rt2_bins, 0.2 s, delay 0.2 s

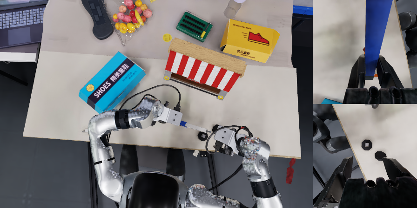R 215 -208 137, 12 39 -91, 96 -28 1, 57. L 263 -1 82, -7 -37 -93, -98 21 -1, 18. Camera 154 24 919, 19 3 -98, 17 -99 1

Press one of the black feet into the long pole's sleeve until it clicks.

0 134 122 117 134 127 128 78 128 131 135 101 131 141 247
